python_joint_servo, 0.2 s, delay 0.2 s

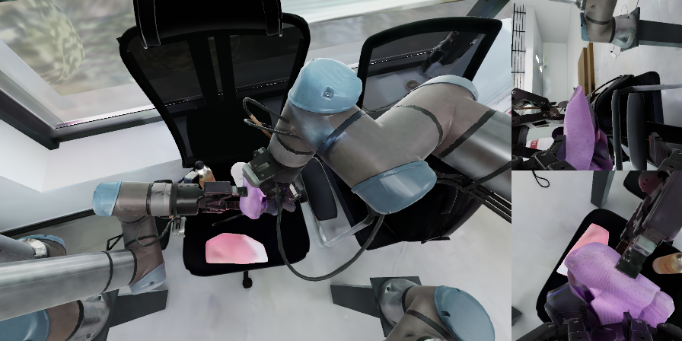R joints 127 -94 99 -101 -81 94, 283 -67 483, -1 17 -98, 83 56 9, 37. L joints 23 -76 135 -223 -109 -84, 271 -6 447, 7 -96 -26, -3 26 -97, 87. Camera 88 -30 950, 47 -2 -88, -3 -100 0
right.servo_j([2.224, -1.636, 1.720, -1.755, -1.419, 1.645])
right.gripper.move(0.037)
left.servo_j([0.408, -1.333, 2.363, -3.892, -1.896, -1.474])
left.gripper.move(0.087)

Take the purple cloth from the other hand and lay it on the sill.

right.gripper.move(0.000)
left.servo_j([0.398, -1.307, 2.341, -3.898, -1.886, -1.478])
left.gripper.move(0.088)
